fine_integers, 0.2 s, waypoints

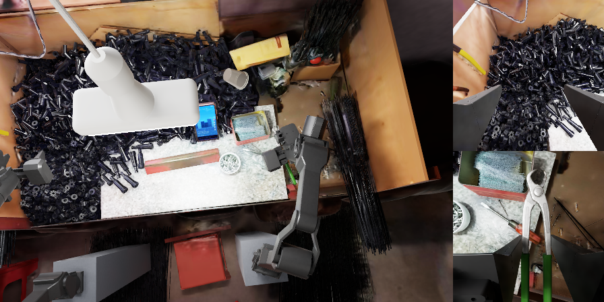R 342 -416 91, 32 9 -94, 28 -96 0, 34. L 353 298 287, 77 -3 -63, -2 -100 2, 86. Camera 133 -200 1006, 24 -3 -97, -11 -99 0
34245,-41621,9147,-30193,-4342,-5216,3362,35336,29825,28718,28151,-225,13347,8600

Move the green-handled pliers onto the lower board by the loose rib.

39606,-46042,8976,-30301,-4009,-5310,0,35338,29825,28739,28147,-222,13354,8600
